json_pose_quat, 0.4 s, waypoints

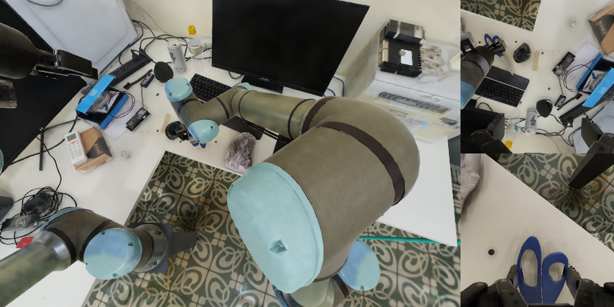R 426 158 37, 0 -1 -100, -32 95 0, 60. L 372 355 447, 51 -3 -86, 3 100 -2, 88. Camera 60 1 763, 38 2 -92, 3 -100 -1
{"right": {"position": [0.426, 0.158, 0.037], "rotation": [0.000, 0.163, -0.987, 0.003], "gripper": 0.060}, "left": {"position": [0.372, 0.355, 0.447], "rotation": [0.262, 0.011, 0.965, -0.011], "gripper": 0.088}}

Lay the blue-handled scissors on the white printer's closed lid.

{"right": {"position": [0.424, 0.065, 0.115], "rotation": [0.000, -0.057, -0.998, 0.002], "gripper": 0.020}}
